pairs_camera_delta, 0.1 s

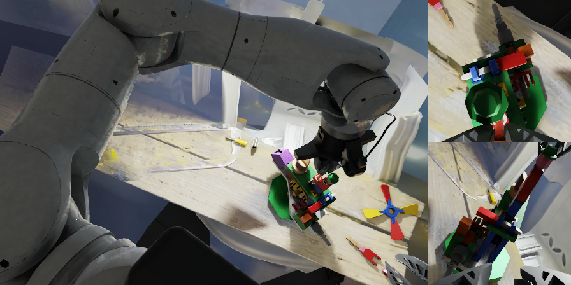R 342 229 683, -54 -53 65, 59 -79 -16, 20. L 225 55 734, 7 57 82, -97 24 -8, 6. Camera 972, 0 -33 -94

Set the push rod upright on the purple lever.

R: position x=+0 y=+0 z=+0 grip=+1 | L: position x=+0 y=+4 z=+7 rotation rx=+0.1 ry=+0.0 rz=+0.2 grip=-6
